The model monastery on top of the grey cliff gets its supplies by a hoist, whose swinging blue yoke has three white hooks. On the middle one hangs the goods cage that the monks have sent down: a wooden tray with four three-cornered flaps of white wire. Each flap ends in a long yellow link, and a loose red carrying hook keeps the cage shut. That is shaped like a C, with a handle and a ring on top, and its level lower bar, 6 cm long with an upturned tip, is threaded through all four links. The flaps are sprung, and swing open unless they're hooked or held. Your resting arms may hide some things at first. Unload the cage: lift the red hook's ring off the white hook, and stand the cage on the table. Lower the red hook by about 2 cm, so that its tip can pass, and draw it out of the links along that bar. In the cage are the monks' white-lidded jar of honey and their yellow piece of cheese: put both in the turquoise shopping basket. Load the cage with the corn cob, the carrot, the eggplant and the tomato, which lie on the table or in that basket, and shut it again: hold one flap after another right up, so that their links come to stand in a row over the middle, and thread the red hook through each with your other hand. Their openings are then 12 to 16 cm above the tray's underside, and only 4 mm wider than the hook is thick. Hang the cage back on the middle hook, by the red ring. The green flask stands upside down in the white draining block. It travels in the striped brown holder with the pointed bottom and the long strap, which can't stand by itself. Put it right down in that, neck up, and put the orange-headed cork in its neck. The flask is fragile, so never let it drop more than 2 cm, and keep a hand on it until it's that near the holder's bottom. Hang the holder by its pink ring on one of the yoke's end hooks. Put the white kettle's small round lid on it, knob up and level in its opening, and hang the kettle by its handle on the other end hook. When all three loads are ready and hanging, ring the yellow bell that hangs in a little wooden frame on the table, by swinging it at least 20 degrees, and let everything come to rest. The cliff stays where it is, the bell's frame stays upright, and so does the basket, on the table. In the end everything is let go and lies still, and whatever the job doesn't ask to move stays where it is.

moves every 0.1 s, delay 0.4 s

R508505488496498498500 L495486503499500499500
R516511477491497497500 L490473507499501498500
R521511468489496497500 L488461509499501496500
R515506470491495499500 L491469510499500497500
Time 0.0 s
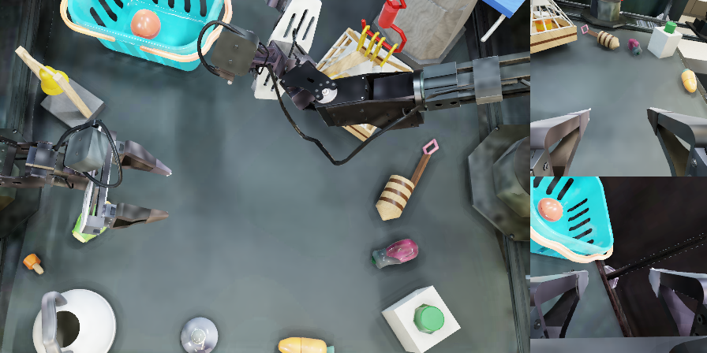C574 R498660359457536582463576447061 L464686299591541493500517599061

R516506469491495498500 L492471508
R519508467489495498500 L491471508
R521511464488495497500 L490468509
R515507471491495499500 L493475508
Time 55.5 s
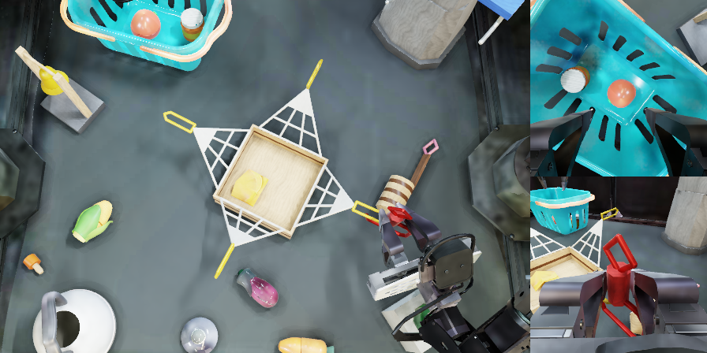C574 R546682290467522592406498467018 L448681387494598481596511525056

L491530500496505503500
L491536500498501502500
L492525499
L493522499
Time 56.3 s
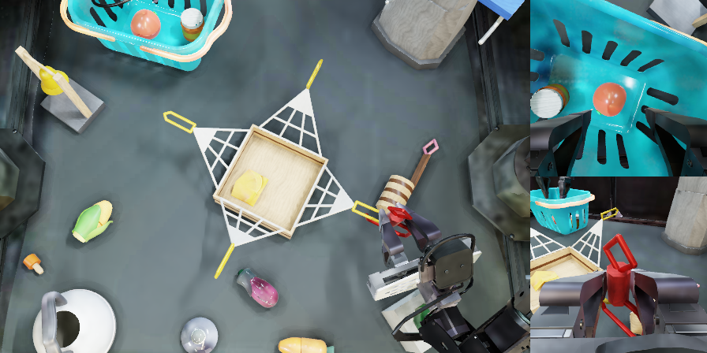C574 R546682290467522592406498467018 L445692387483595475598518501056

L494514500
L494512500
L494509499
L497503499498500500500
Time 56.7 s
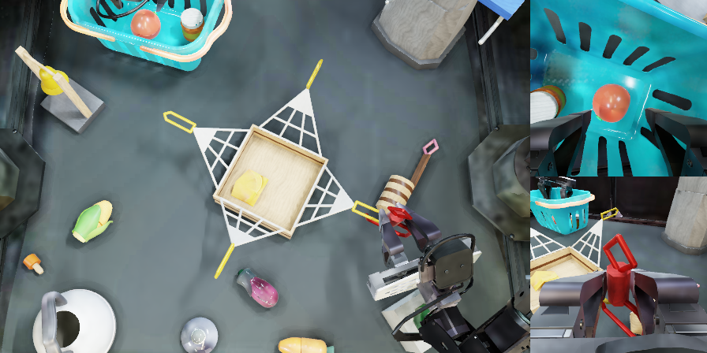C574 R546682290467522592406498467018 L445699387482595475598518501056

L500497498
L499497498
L499497499
L499498500
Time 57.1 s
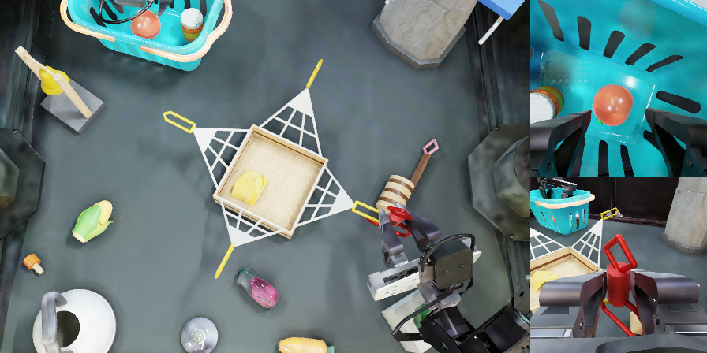C574 R546682290467522592406498467018 L445701387483595475598518501056

L499498501
hold
hold
hold
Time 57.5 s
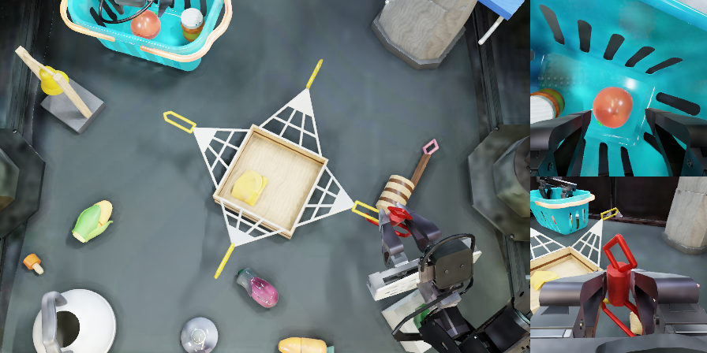C574 R546682290467522592406498467018 L445701386482595474598518500056

hold
L498511500
L496520499
L495518498
L495518497
L496519498
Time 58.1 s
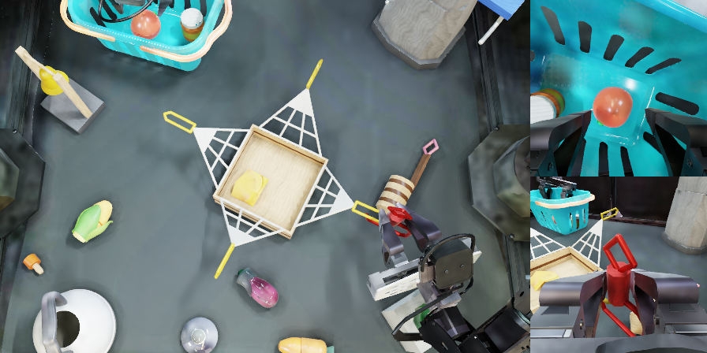C574 R546682290467522592406498467018 L445701387483595474598518500056

L496516498
L496514498
L496514498
L496513498
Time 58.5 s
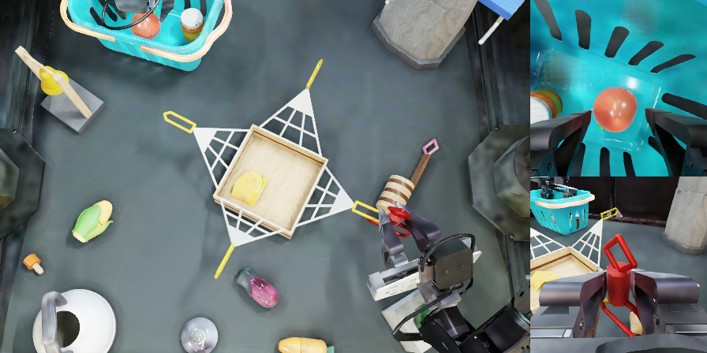C574 R546682290467522592406498467018 L445707387483595474598517500056

L496512498
L495510498
L495507498
L496504498
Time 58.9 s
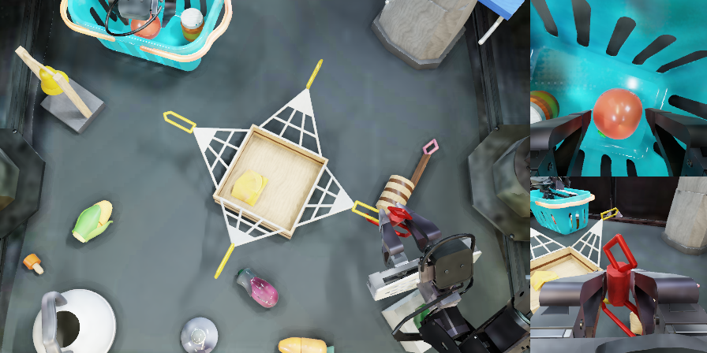C574 R546682290467522592406498467018 L445710387483595474598517500056

L495504498498500501460
L495504498498500501460
L496503498499500501460
L497503498499500501460
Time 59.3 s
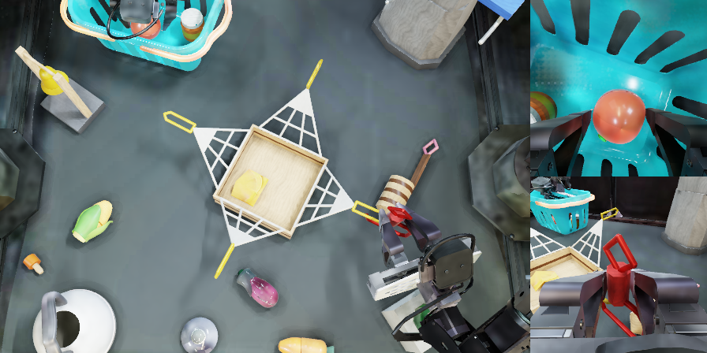C574 R546682290467522592406498467018 L445712387483595474598517500056

L497503499499500501460
L496503498499500501460
L499500499
L500497500500499500490
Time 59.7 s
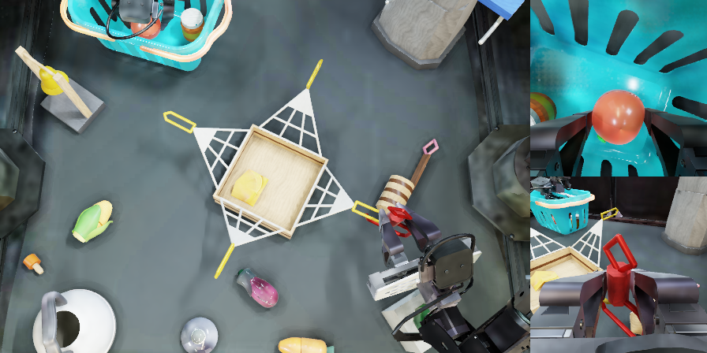C574 R546682290467522592406498467018 L445712387483595474599517500049

L500497500
L501498501
L501498501
L501498501
L501498501
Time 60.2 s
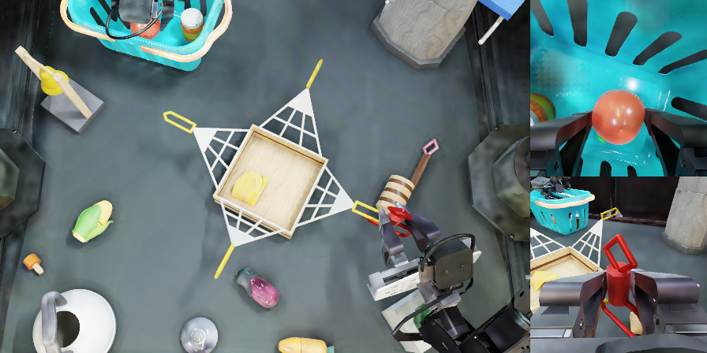C574 R546682290467522592406498467018 L445712386483595473598517500049

L501498501
L500498501
hold
L500498501
L500498501
L500498501
L500498501
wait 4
L502474501
L503449502502500499490
L503433501
L503429498
L506432491500502499490
L512433484
L520451476499505498490
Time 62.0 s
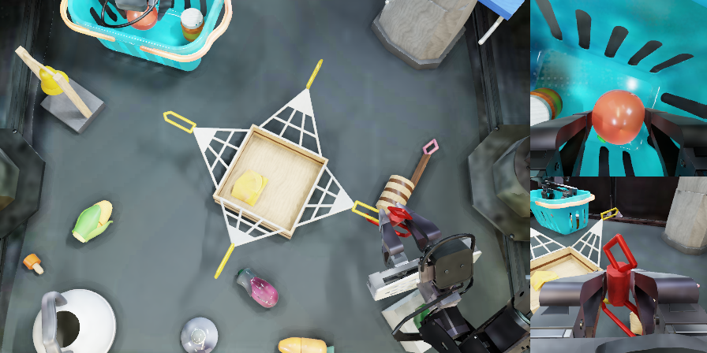C574 R546682290467522592406498467018 L445698387484595475599517501049

L526470469499508498490
L529481465499509497490
L522488475499507498490
L521490476499506498490
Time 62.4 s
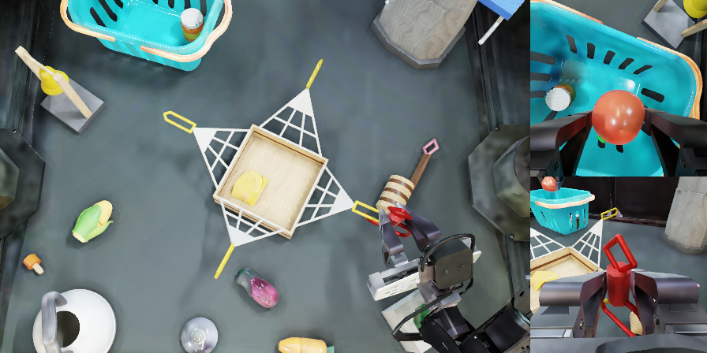C574 R546682290467522592406498467018 L447676384485596475599516501049

L523492473500506498490
L527491467500507498490
L523494472499507498490
L523498472499507498490
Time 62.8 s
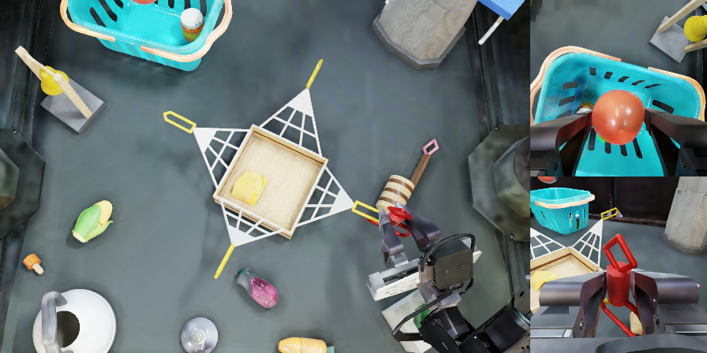C574 R546682290467522592406498467018 L455670375486596475599513493049

L525502471499506499490
L529504467498507499490
L525505473498507499490
L524510473498506499490
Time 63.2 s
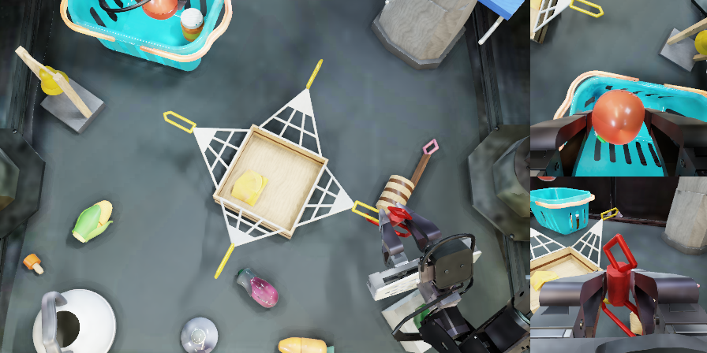C574 R546682290467522592406498467018 L462668366486596475598511487049

L526512472499506499490
L530513469499507499490
L525511473499506499490
L524514472499506499490
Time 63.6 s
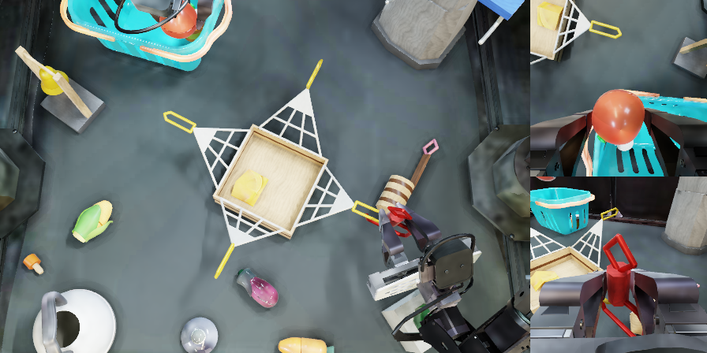C574 R546682290467522592406498467018 L470668358487596475598509480049

L525519472499506499490
L528521468499507499490
L522517472498506499490
L521520473498505499490
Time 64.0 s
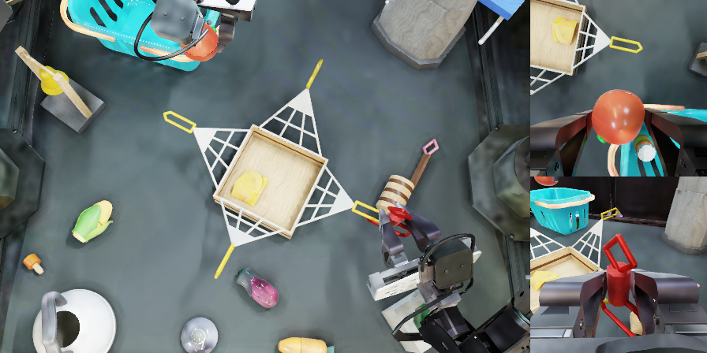C574 R546682290467522592406498467018 L478670349487596476596506474049

L523523473499505499490
L525526470499506499490
L520521474499506500490
L520521473499506500490
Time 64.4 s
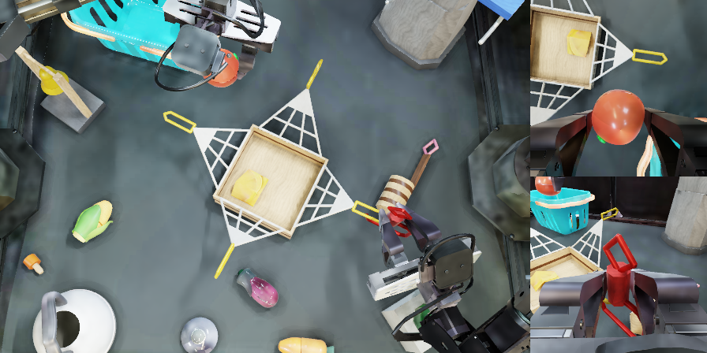C574 R546682290467522592406498467018 L485674340488596476595504468049

L522524472499506499490
L524527469499506499490
L519522474499505499490
L515526476499505500490
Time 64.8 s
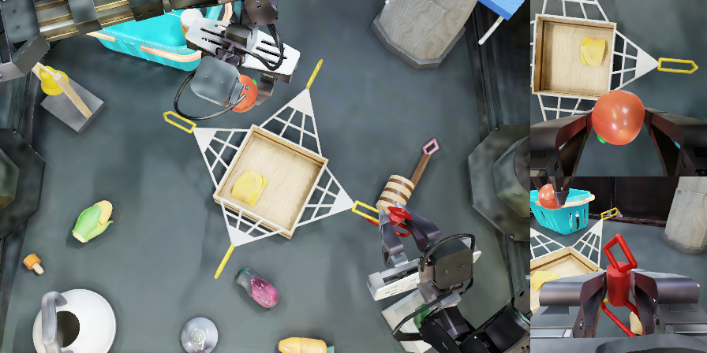C574 R546682290467522592406498467018 L492680333488596476593502463049

L514534478499504500490
L515540477499505500490
L510531480499505501490
L503536484499504502490
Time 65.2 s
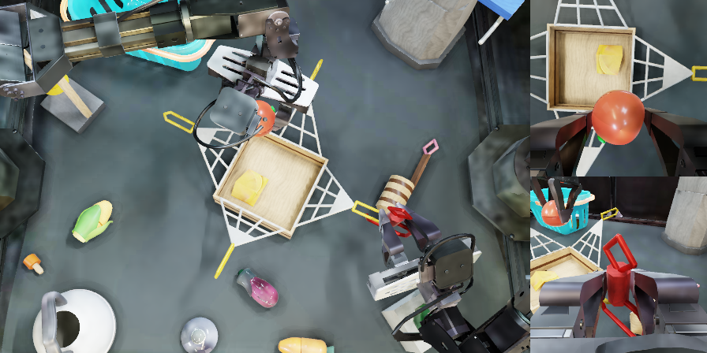C574 R546682290467522592406498467018 L499686325489596476591500458049

L499539490499503502490
L497541493
L496537493499502503490
L496530494499501503490
